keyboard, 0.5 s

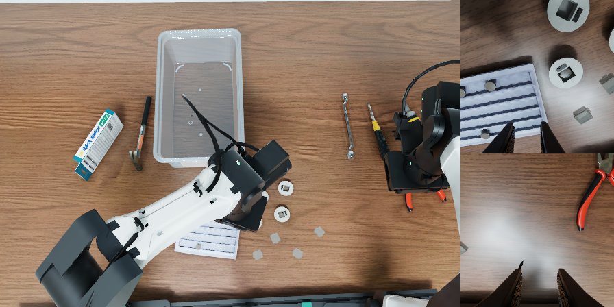R 295 784 220, -1 100 -1, 100 1 3, 26. L -15 846 173, -2 100 -3, 95 1 -33, 19. Camera 926, -3 94 34, 100 3 0

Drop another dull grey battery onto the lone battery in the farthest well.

R> x1 L> a60 f48 s41 q4
